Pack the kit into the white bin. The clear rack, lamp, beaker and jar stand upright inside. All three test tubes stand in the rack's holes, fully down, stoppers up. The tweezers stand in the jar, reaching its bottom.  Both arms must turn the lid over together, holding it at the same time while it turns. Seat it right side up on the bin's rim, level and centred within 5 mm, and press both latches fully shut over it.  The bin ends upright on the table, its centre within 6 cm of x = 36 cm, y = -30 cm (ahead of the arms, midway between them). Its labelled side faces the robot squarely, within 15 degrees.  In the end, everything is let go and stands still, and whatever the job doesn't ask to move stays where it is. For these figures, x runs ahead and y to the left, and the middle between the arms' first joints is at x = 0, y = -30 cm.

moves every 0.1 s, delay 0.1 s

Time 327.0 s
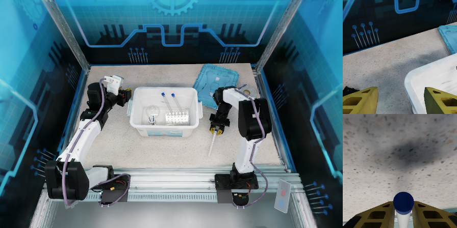C560 R559728352488590459596500471014 L446672385536537586593498463043

R500486500
R500488498
R500489498
R500489499
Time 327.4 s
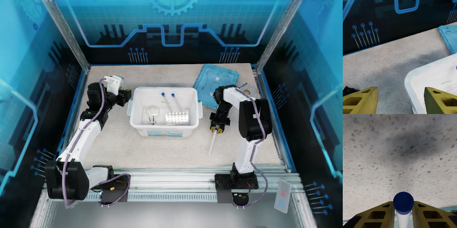C560 R558727352488591460596500471014 L446672385536537586593498463043

R500489499
R500490499
R500494499
hold
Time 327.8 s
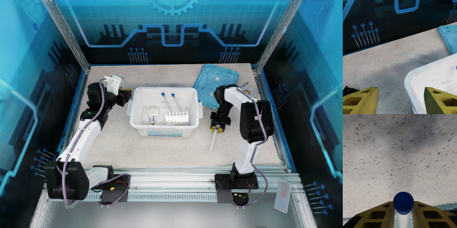C560 R559724352487592462596501471014 L446672385536537586593498463043

hold
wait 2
R501479496501499500500
R501457492502497501500
R498443497511495502500
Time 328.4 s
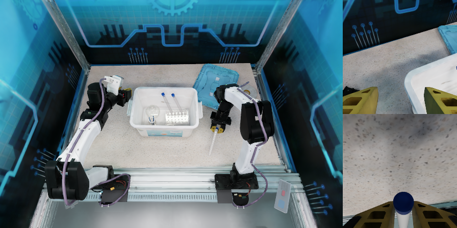C560 R559722352487592462596501471014 L446672385536537586593498463043

R496441502518494503500
R494446502521492503500
R492451504521491503500
R491453507522490503500
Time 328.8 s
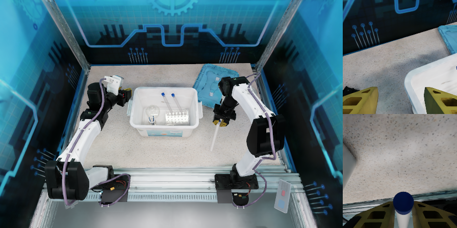C560 R557702352484597481596511475014 L446672385536537586593498463043

R491454510524490503500
R491453512525490502500
R490452513526491501500
R488450517527491501500
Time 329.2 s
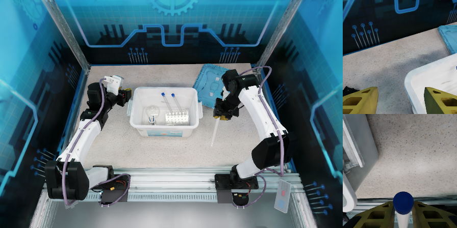C560 R554685352480598503597520486014 L446672385536537586593498463043

R486449520528491501500
R483448524529491501500
R479448526530491501500
R471449530531491502500
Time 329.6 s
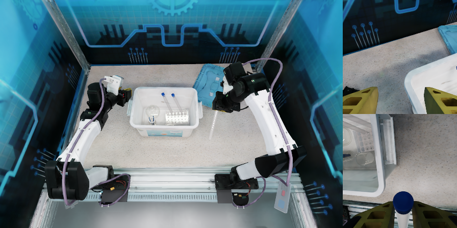C560 R549669354475594524597526500014 L446672385536537586593498463043

R465449535532492503500
R461455540531493504500
R459461543530495505500
R458467546528496505500
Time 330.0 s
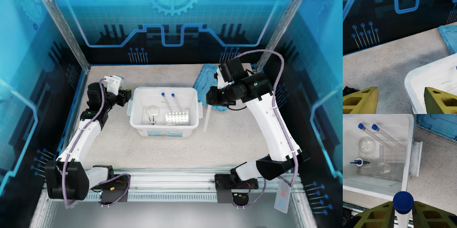C560 R540657356469586541595526517014 L446672385536537586593498463043

R468475541522499505500
R464477544522499506500
R460478545523498506500
R450477546525496507500
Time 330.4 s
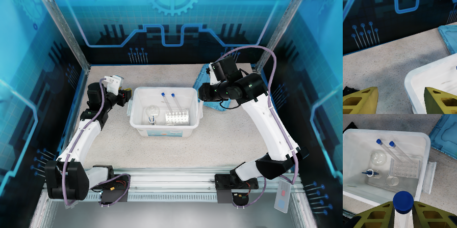C560 R532653360465579551593525526014 L446672385536537586593498463043

R457480543522498507500
R456484544523498506500
R454488544524497505500
R449492544525495504500
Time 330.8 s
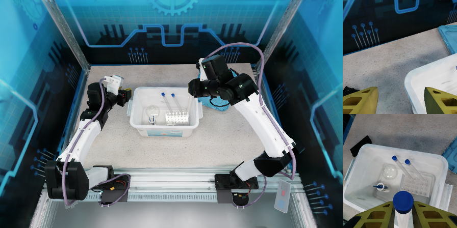C560 R522650366459569559591525535014 L446672385536537586593498463043

R446496545528493503500
R447497546532492502500
R450496542534491503500
R453492539536490503500
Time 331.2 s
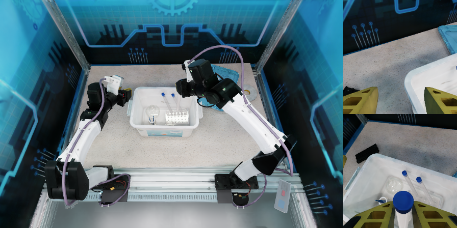C560 R510655372453560565587517547014 L446672385536537586593498463043

R458492534535490505500
R462493529535491506500
R468502524530493507500
R473508519527494507500
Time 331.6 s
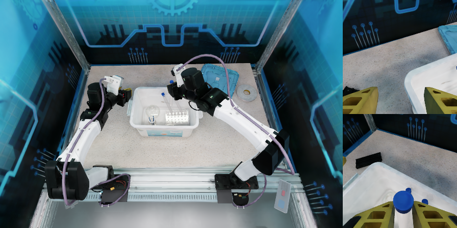C560 R501663377446548570581505559014 L446672385536537586593498463043

R480510515521496506500
R484513511516497506500
R486507510513498506500
R488510508510499505500
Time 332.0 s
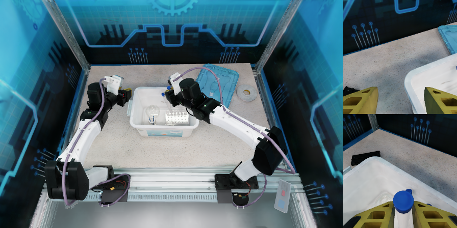C560 R498674378444543571578498563014 L446672385536537586593498463043

R489513507507499503500
R490514507507500503500
R489513507507500503500
R489510508508499504500
